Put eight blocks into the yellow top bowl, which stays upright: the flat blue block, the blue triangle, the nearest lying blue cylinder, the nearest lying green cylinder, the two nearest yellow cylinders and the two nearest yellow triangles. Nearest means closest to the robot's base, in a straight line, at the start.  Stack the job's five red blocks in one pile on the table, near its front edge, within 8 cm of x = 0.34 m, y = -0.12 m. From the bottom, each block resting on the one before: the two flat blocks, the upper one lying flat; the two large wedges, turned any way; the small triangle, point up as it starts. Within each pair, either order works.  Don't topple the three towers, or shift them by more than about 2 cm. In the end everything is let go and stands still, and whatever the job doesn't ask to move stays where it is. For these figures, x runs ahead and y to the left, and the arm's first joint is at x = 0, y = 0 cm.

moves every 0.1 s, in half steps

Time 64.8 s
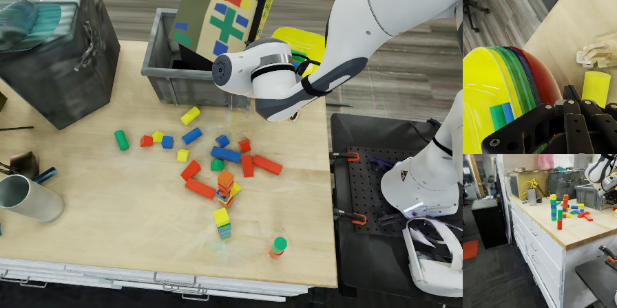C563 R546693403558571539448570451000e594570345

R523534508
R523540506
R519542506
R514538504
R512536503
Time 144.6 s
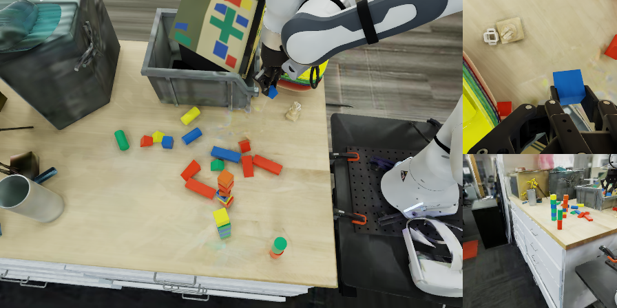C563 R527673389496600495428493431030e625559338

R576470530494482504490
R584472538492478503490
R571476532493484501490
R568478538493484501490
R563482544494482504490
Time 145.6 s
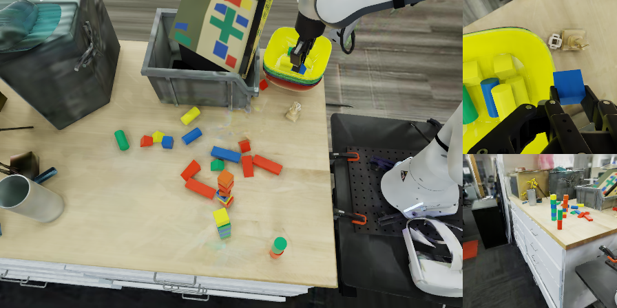C563 R549669408494599490447488416030e634559339

R541498558493486501490
R536506565493486501490
R531514571493486501490
R532520580494484499490
R531536582494484499490
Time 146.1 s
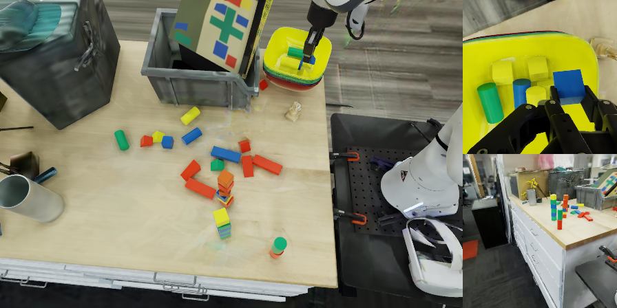C563 R557672419492599488456485411030e633559342

R525546575494486499490
R517548565496490498490
R506548549498494499490
R499544537
R494538528
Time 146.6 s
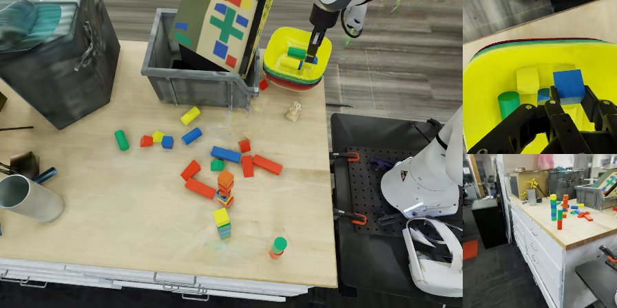C563 R561681426493599485462483409030e626560347

R494530523
R495522522
R495518520
R496516518
R496518518
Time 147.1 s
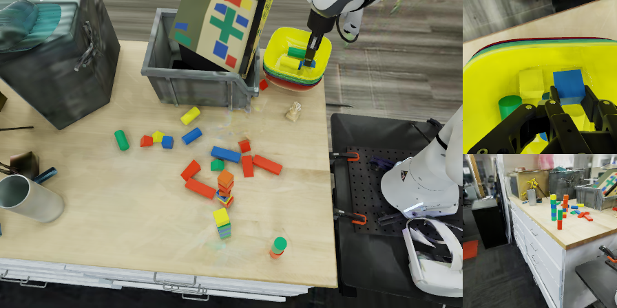C563 R561685427493599485462483409030e622561349

R497520516
R497516516
R498512514
R498506514
R499502513500500500514
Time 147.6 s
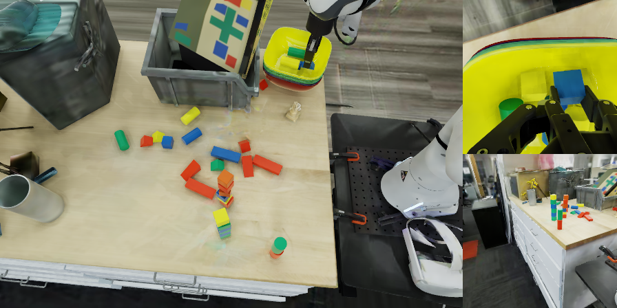C563 R561687427494599485462483409030e621561350

R497500512500500500512
R497500512502500501512
R497500512500502500506
R497500512
R497500512
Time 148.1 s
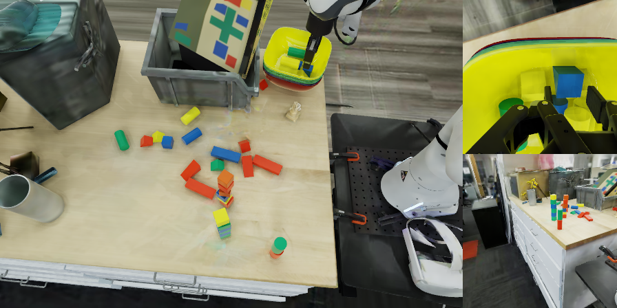C563 R561687427494599485463483409042e621561350

R497500512
R497500512
R497500512
R497498512
R494498508
R495498502
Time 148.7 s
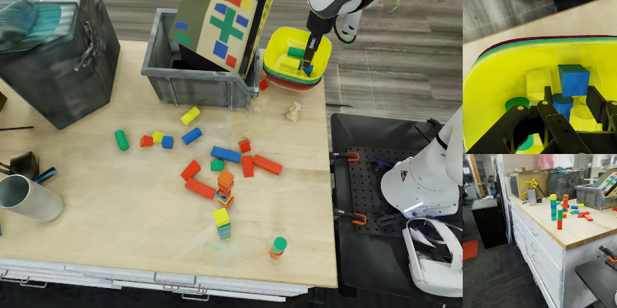C563 R561687429493599485461483409042e620562351

R496500500
R496500498
R496498498
R497498497
R497498497
R497498497
R497498497
R497498497
R497498497
R497498497
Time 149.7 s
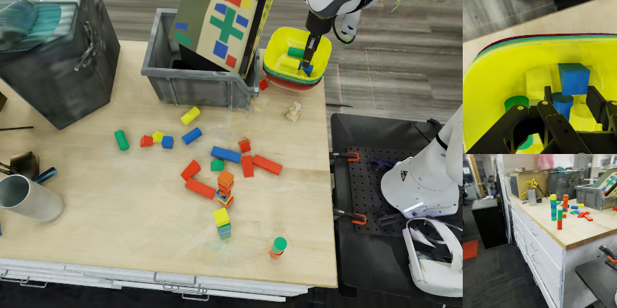C563 R561688429493599485462484409042e620562351

hold
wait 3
R503478499
R503458499
R498426495
R497398488502498501500
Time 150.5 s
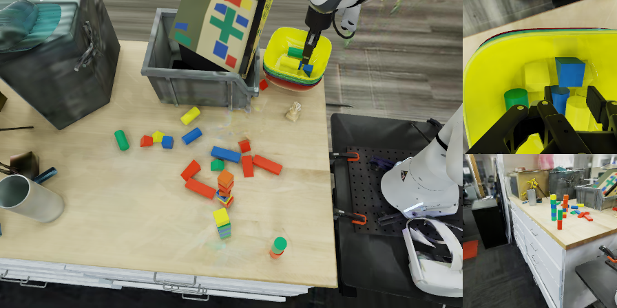C563 R559685429493598484462483409042e620562351

R477390459505498498509
R460392429506500496509
R448424411506500496506
R445456404509500495500
R451484410509500495500
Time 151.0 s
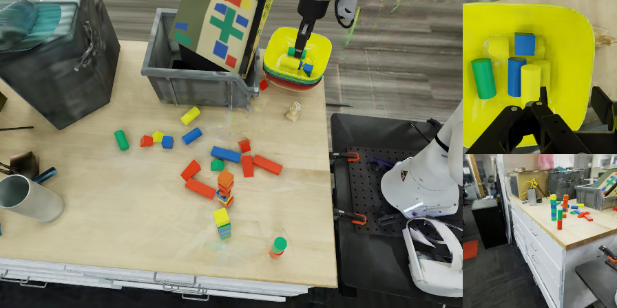C563 R548667418492599485464483408051e628559344

R474500431507500494500
R474510436509500495500
R471514438511500496500
R462516430512500497500
R469514442512500497500
